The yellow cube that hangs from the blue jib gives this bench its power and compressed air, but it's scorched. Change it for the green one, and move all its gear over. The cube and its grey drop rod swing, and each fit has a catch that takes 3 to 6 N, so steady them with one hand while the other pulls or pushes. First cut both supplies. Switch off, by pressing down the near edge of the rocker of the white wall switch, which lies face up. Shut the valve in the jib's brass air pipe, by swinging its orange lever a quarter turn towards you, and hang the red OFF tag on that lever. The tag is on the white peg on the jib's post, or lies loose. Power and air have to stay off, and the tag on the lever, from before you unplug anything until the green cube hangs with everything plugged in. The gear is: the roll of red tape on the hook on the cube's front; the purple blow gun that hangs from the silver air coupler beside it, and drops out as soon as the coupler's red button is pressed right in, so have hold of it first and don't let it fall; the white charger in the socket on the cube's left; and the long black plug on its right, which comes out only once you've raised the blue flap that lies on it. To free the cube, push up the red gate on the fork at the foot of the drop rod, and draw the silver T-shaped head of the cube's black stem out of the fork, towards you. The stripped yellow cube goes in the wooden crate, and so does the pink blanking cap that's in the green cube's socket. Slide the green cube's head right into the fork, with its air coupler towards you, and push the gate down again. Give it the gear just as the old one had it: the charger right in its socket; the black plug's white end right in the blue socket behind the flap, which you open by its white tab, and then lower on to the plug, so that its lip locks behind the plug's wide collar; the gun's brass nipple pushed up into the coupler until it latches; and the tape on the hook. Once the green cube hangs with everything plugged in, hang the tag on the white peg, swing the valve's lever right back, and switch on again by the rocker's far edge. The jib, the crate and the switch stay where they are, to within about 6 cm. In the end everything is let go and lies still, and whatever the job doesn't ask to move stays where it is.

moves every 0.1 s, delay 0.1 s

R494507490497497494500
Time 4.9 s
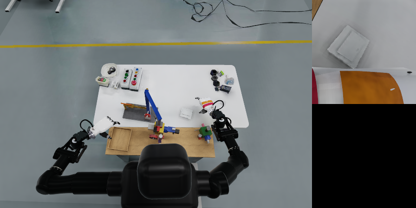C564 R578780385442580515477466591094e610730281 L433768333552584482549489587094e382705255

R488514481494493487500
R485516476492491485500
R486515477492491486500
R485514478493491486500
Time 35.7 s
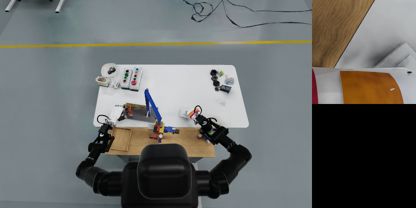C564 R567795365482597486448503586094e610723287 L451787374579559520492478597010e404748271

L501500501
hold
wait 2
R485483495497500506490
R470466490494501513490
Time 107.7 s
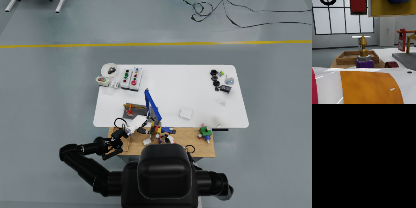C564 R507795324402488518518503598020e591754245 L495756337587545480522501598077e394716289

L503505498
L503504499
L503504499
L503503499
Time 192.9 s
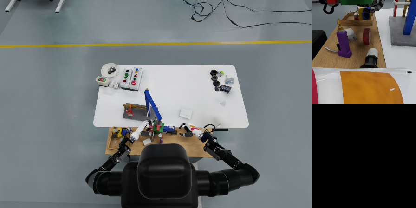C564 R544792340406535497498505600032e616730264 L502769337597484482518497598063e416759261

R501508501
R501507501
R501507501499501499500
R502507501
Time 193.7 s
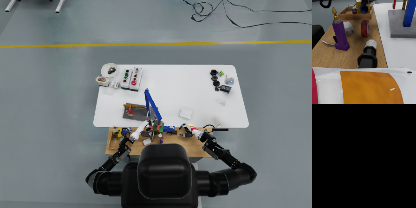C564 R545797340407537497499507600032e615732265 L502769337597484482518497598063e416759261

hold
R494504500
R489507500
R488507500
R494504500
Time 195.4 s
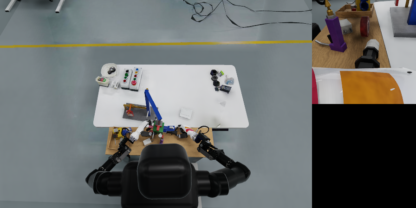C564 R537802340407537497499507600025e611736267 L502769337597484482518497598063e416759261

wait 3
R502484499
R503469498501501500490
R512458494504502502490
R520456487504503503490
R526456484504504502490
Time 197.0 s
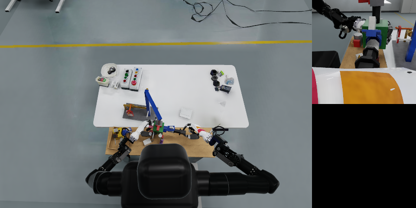C564 R546765330404526497497502600024e625710255 L502769337597484482518497598064e416759261

R499500501501499501490
R499500502
hold
hold
hold
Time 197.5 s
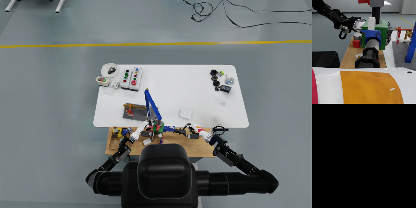C564 R546765330403525497497501600024e625711255 L502769337597484482518497598064e416759261

hold
R496500501
R492500501
R489500501
R492499501
R492499501
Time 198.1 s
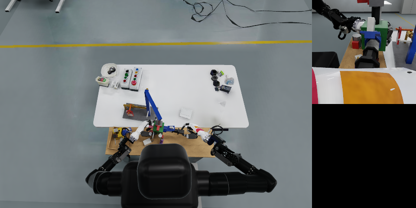C564 R543766331403525496497501600024e624713256 L502769337597484482518497598064e416759261

R491499502
R490499502
R493499502
R492499502
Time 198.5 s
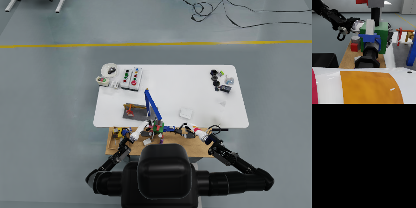C564 R540766331403525496497501600024e623716258 L502769337597484482518497598064e416759261

R491499502
R490498502
R492498501501500501490
R493499501
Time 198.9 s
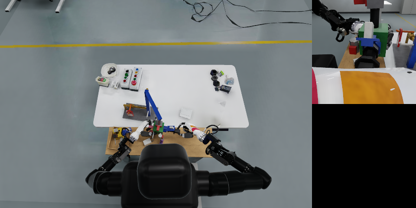C564 R537766332403526497497501600024e622718259 L502769337597484482518497598064e416759261

R492499501
R492498501
R492498501
R493499501
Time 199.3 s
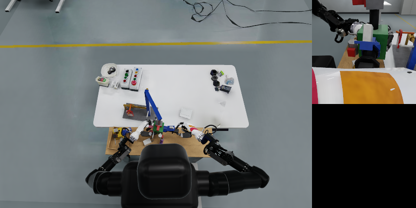C564 R534766332403526497497501600024e621720260 L501769338597484482517497598064e416759261

R495499500
R496498499 L502500498
R496498498 L502500498
R496498498 L502500498
R496498498 L502500497
R496498498 L502500497
R496498498 L502500498
R496498498 L502500498
R496498498500499502519 L502500497
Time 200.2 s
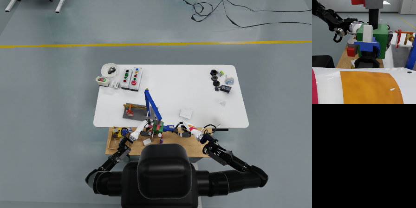C564 R534766333403526498498500600024e621721261 L501768338597484483517497599064e416759261

R496498498500499502519 L502500497
R496498498500499501509 L502500498
hold
hold
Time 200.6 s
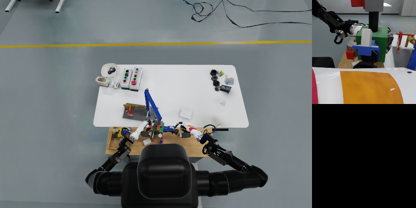C564 R533765332403525497497500600032e621720261 L502768337597484482518497598064e416759261

hold
R514497500
R528493500
R517479503498497495500
R497465504495493492500
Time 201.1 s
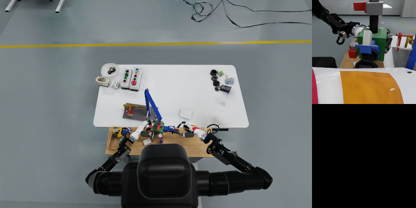C564 R538763332403525495495502600032e623716260 L502768337597484482518497598064e416759261

R480460508496490494496
R474469510497489495500
R478483507499493498500
R486495503
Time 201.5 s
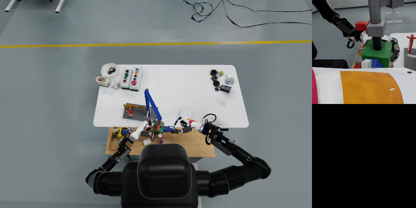C564 R530750334407532480482510598032e622712271 L502768337597484482518497598064e416759261

R491503499e499494508
R495501499e501489505
R497500500
R495501500
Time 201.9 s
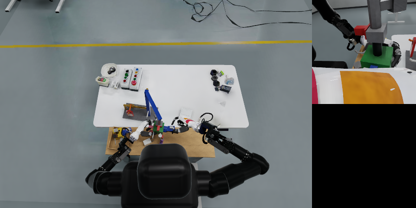C564 R528751334407532480482511598032e620711275 L502768337597484482518497598064e416759261

R493502499
R493502499e499494506
R496501499e500490505
R500499500501500500469
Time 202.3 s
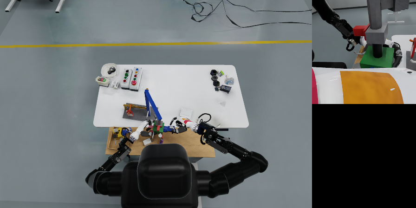C564 R525752333407532479482511598032e620711277 L502768337597484482518497598064e416759261

R500499501501500500469
R500500500500500500491
R500500500500500500491
R500500500500500500491
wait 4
R503503500501500506491
R506506499502500512491
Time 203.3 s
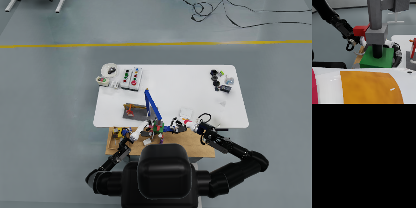C564 R525752333406528480481509598013e620710276 L502768337597484482518497598064e416759261

R506506498501501508491
R505507499500501506491
R505507500501500509491
R506509499501500508491
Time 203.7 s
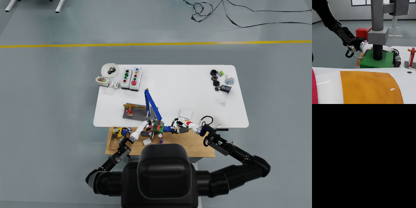C564 R527753333403515480480503598013e622713271 L502768337597484482518497598064e416759261

R505510499500501508491
R505511499500501509491
R505512499500501508491
R504511499499500504491
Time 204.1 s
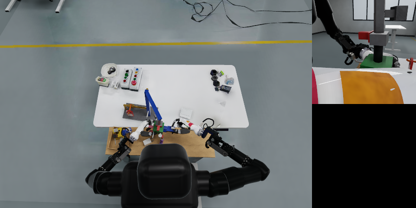C564 R527754333402502480480497598013e622715268 L502768337597484482518497598064e416759261

R503510499
R503509499
R503509498
R503509498498501498491
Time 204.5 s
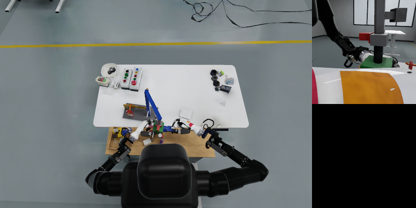C564 R527754333402500480480497598013e621717267 L502768338597484482518497598064e416759261

R503508498498501498491
R503508498
R503508498
R503508498
R504511498499500500491
R504514498499500502491
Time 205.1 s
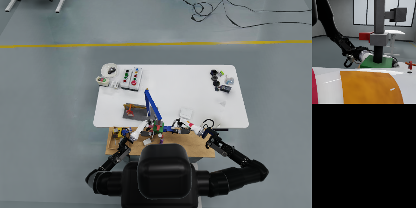C564 R528755333402499480480496598013e621717267 L502768338597484482518497598064e416759261

R504514498
R503513498
R503512498498501498491
R503512498498501498491 L501500498
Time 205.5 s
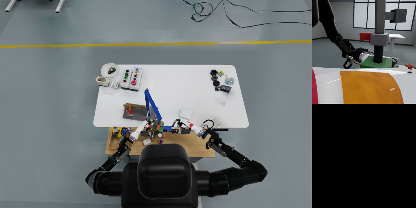C564 R528755334402497480480495598013e621718267 L501768338597484482517497598064e416759261

R503511497497500498491 L502500498
R503510497497500498491 L502500498
R502510497 L502500498
R502509497 L502500498
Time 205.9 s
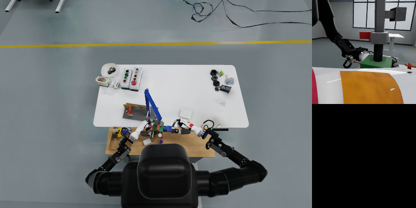C564 R528756334402497480480495598013e621719266 L501768338597484482517497598064e416759261

R502509497 L502500498
R502509497498500498523 L502500498
R502509497498500498523 L502500498
R502508497498500499514 L502500498
R501502500499500500505
hold
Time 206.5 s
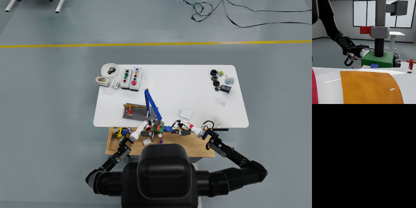C564 R529759333402498480480498598027e621719266 L502768337597484482518497598064e416759261

hold
hold
R512500503
R523500505
R531508501500504501500
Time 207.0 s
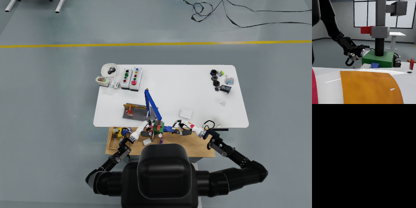C564 R533758334402497480480498598027e622717265 L502768337597484482518497598064e416759261

R532515494499507503500
R532520491498507503500
R519527489498508503505
R506534487497510503505
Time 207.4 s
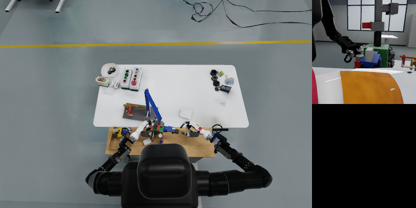C564 R543764332401493488489497599027e623716260 L502768337597484482518497598064e416759261

R498532485497509504500
R487527489498508503500
R477525491499507501500
R472522491499506501500
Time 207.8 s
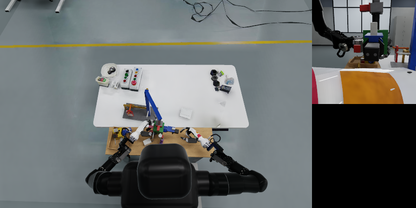C564 R540777328401490503503499600029e619726255 L502768337597484482518497598064e416759261

R471521492499507501500
R471522492500507501500
R473520492500506502500
R483513495499504501500
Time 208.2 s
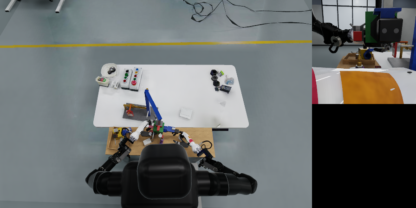C564 R529786325401490513513498599029e613736252 L502768337597484482518497598064e416759261

R486511496499503501500
R486511497500503501500e483517488
R486511495500503501500e483517486
R491509497499504501500
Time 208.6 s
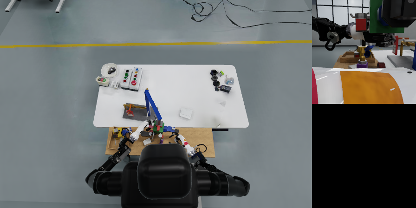C564 R524790323402489516516498599029e608742250 L502768337597484482518497598064e416759261

R492507498
R493506498500501500500
R494506498500502500500e489508489
R494505497e487508486
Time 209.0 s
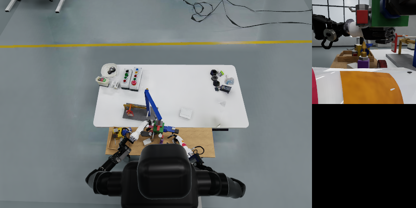C564 R521792323403489519520498598029e604746248 L502768337597484482518497598064e416759261

R495505498
R495505499500502500500
R497503499
R498502498
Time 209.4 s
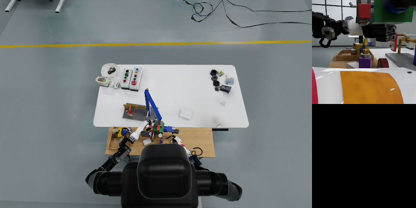C564 R519794322403489522522498598029e600749245 L502768337597484482518497598064e416759261

hold
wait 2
R494500501
R489500503499500500500
R488499504
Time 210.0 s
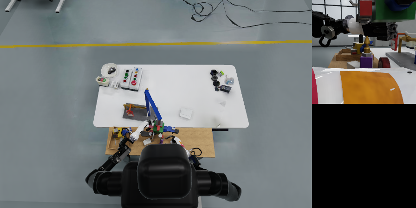C564 R517795322403489522522499597029e599750245 L502768337597484482518497598064e416759261

R493498502
R494498502500499499500e492504493
R493499502e490505492
R494498503
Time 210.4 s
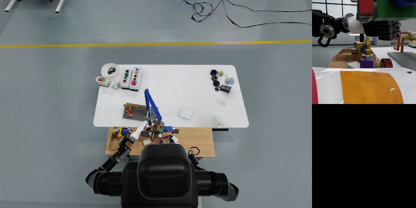C564 R514794323403490521521499598029e596751244 L502768337597484482518497598064e416759261

R494499502
R493499503
R494499502
R497499501500500500476
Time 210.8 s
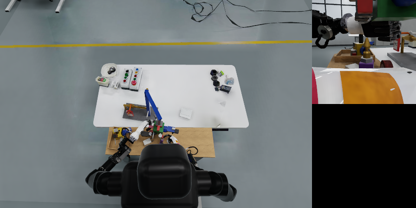C564 R511794324403490521521499598029e594752244 L502768337597484482518497598064e416759261

R500500501500500500476e496501496
R500499501500500500492e497501496
R500500500500500500492
R500499500500500500492
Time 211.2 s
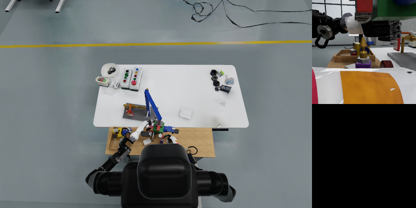C564 R511794324403490521521500598020e593753243 L502768337597484482518497598064e416759261

hold
hold
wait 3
R495494500501500501490
R490489501502500502490
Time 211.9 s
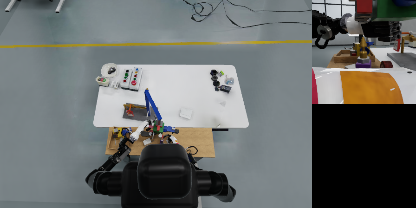C564 R511793324403490521521499598020e593753243 L502768337597484482518497598064e416759261

R488486502502500503490
R489486501
R493491501
R497496501e496502497
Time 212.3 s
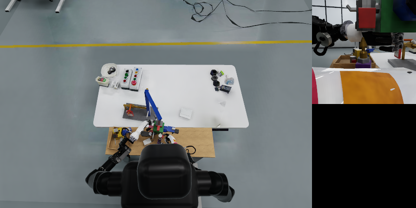C564 R507789324403487521522498598020e592754243 L502768337597484482518497598064e416759261

Re496501497
hold
hold
hold
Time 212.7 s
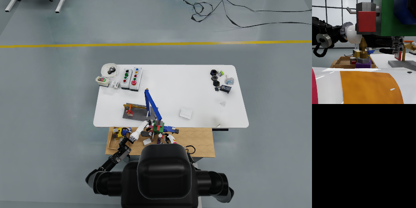C564 R507788325403487521521498598020e591754243 L502768337597484482518497598064e416759261

R500496499
R500492499
R500490499
R501493500
R500493500
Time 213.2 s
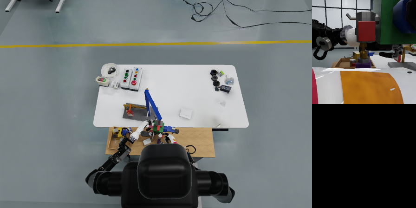C564 R507786325403487522522499598020e592753242 L502768337597484482518497598064e416759261

R500491499
R500488499
R499491500501499501490e499500495
R500492501e498500496
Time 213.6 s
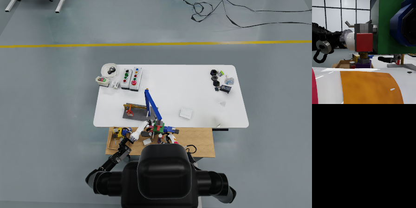C564 R508783325403487522522499598020e593753242 L502768337597484481518497598064e416759261

R500490501
R501488501
R501493500
R500493501
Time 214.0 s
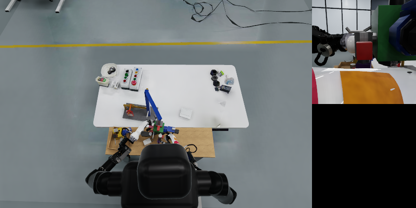C564 R508781325403488521521500598020e593752241 L502768337597484482518497598064e416759261

R499494501
R499494501
R499494501
R499494501
R499494501
R499494501
R499494501
R499497501
R499500502
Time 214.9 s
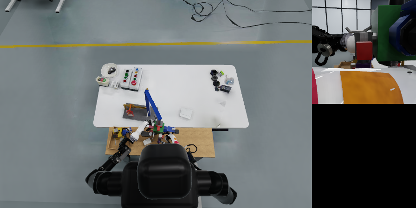C564 R508781325403488521521499598020e593752241 L502768337597484481518497598064e416759261

R499502502
R499504501
R499507501
R500508500
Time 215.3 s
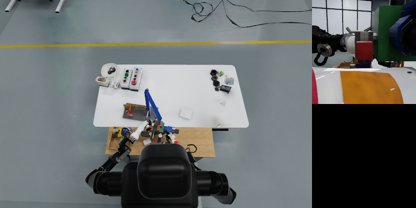C564 R507781325403486521521497598020e593753241 L502769337597484482518497598064e416759261

R500507500
R501506499
R501506499
R501506499
R501506499
R501506499
R501505499
R501505499
R501505499498500500521
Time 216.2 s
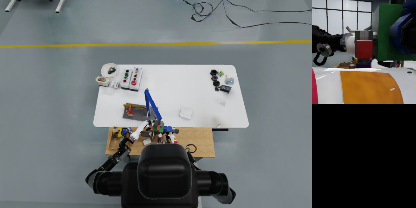C564 R507781325403485521521497598020e592753241 L502769337597484482518497598064e416759261

R501505499498500500521
R501504500499500499511
hold
hold
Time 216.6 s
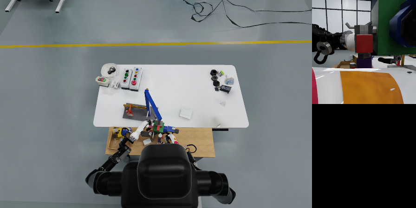C564 R508783325403486521521499598030e592753241 L502769337597484482518497598064e416759261

hold
hold
R513501497
R527503494
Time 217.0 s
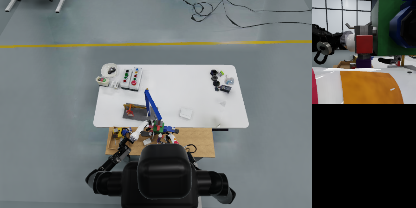C564 R509782325403486521521498598030e594752241 L502769337597484482518497598064e416759261

R534507501502496497500
R534508509504491495500
R531507514505491494500
R531501515505491494500
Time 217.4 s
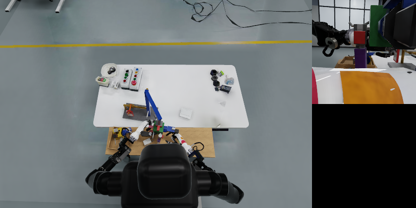C564 R522785327401489510511493599030e602746244 L502769337597484482518497598064e416759261

R532495515505490494500
R531494515505492494500
R534485516506491493500
R540476518508488492500
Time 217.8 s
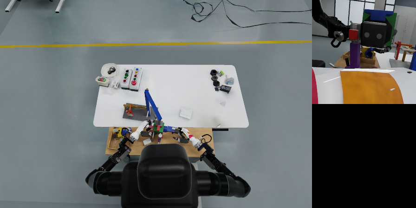C564 R534781332400497495496486599030e610739252 L502768337597484482518497598064e416759261

R531464523510489492500
R518458525510490492500
R501454521509491493500
R493454520508492492500
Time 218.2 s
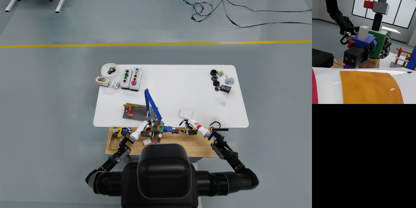C564 R542765341402509481479475594030e616730261 L502768337597484482518497598064e416759261

R475459512504493491500
R463462509501494490500
R459472500500493491500
R463482497500494491500
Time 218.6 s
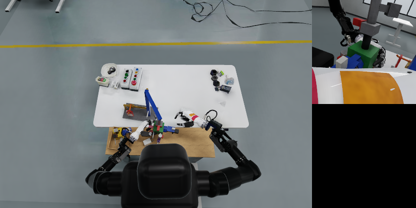C564 R530751345407524472467477591030e617725270 L502768337597484482518497598064e416759261

R469489495499496493500
R469494493499495493500
R469501490498495492500
R471502490498496493500
